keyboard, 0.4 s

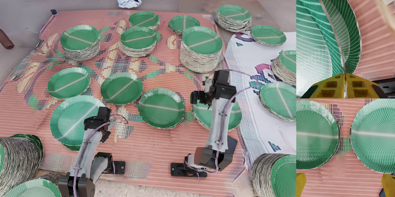R 289 683 460, 1 89 46, 100 2 -6, 94. L -271 853 342, -32 92 21, 75 38 -54, 2. Camera 982, 0 82 57, 100 0 0

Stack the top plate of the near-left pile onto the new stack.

L> x2
